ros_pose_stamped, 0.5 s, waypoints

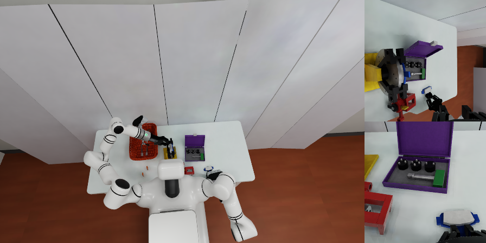R 197 -261 14, 67 11 -73, 16 -99 0, 15. L 302 30 338, -2 -70 -71, -1 -71 70, 30. Camera -178 -34 1420, 50 -3 -87, -7 -100 0
right_pose: {position: {x: 0.1968, y: -0.2608, z: 0.0139}, orientation: {x: -0.927, y: -0.076, z: -0.367, w: 0.030}}
right_gripper: {position: 0.0154}
left_pose: {position: {x: 0.3023, y: 0.0302, z: 0.3382}, orientation: {x: 0.925, y: -0.006, z: -0.006, w: 0.379}}
left_gripper: {position: 0.0299}

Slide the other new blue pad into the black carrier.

right_pose: {position: {x: 0.2191, y: -0.2522, z: 0.0474}, orientation: {x: -0.934, y: -0.009, z: -0.344, w: 0.096}}
right_gripper: {position: 0.0000}
left_pose: {position: {x: 0.3023, y: 0.0303, z: 0.3383}, orientation: {x: 0.925, y: -0.006, z: -0.006, w: 0.379}}
left_gripper: {position: 0.0304}
